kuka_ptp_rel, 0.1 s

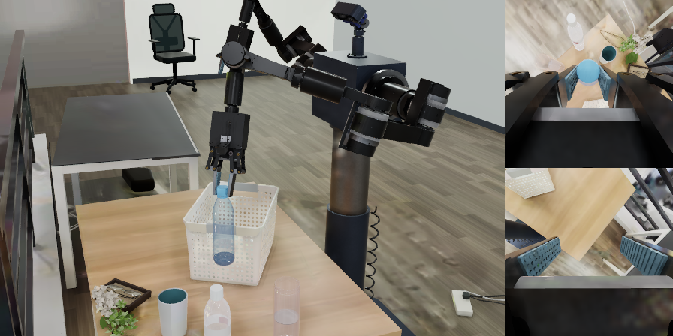R joints 52 1 -107 103 124 -19, 299 -488 518, 28 0 -96, 63 -76 18, 84. L joints -19 69 -51 99 -102 104, 585 354 391, 20 25 -95, 77 -64 0, 30. Camera 982 1682 959, -32 -88 -34, -94 34 0

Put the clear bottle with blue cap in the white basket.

L: PTP_REL {A1 -2.19, A2 2.67, A3 1.22, A4 -1.52, A5 -2.02, A6 -1.25}
L: GRIP(23.6)
